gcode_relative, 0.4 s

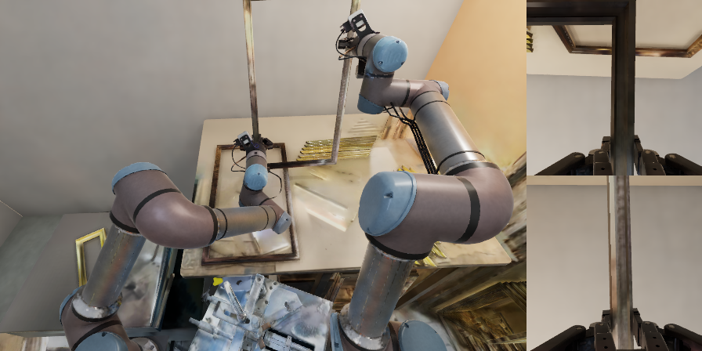R 845 -349 600, 97 0 -23, 0 100 0, 27. L 758 -1 252, 97 0 -23, 0 100 -2, 27. Camera -64 -16 940, 66 -1 -75, -3 -100 -2

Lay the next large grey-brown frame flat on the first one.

T1 G91 G1 X9.0 Y5.9 Z-16.9 A-0.2 B5.3 C-0.3 S0.4
T2 G91 G1 X-21.3 Y6.2 Z-5.8 A-0.3 B5.2 C0.0 S0.4
